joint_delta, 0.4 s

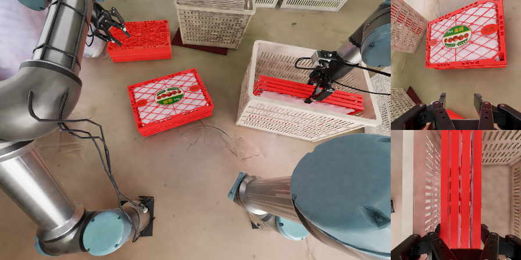R joints 53 -91 98 -91 -91 70, 439 -458 265, -9 5 -99, 95 -29 -10, 69. L joints 91 -51 47 -86 -121 -13, 756 310 298, 1 -51 -86, -26 83 -50, 55. Camera 103 24 749, 39 -3 -92, -5 -100 2

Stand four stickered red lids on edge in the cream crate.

R500501503496498500466 L500500500500500500499
